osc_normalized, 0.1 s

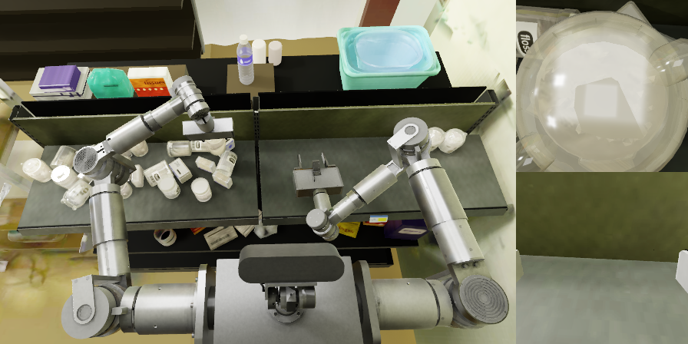R 499 -137 107, 97 5 -25, 6 -100 0, 80. L 559 201 155, 33 1 -94, 6 -100 1, 73. Camera -47 39 1086, 45 1 -89, -2 -100 -2

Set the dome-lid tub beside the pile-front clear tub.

[-0.017, 0.154, 0.026, 0.000, 0.001, 0.092, -0.97, 0.002, -0.155, -0.005, 0.000, -0.007, 0.015, -0.70]
